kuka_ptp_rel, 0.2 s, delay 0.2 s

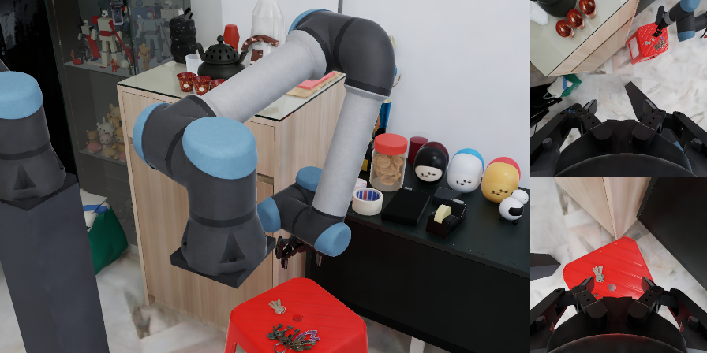R joints -198 -16 126 -205 -82 -59, 419 -212 134, 11 12 -99, 65 -76 -2, 85. L joints -203 -116 117 -90 -91 17, 326 256 749, -3 0 -100, -64 -77 2, 85. Camera -674 -705 1048, 77 43 -48, 48 -87 0

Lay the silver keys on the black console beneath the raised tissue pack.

R: PTP_REL {A1 0.03, A2 3.32, A3 0.47, A4 -4.02, A5 0.51, A6 -2.42}
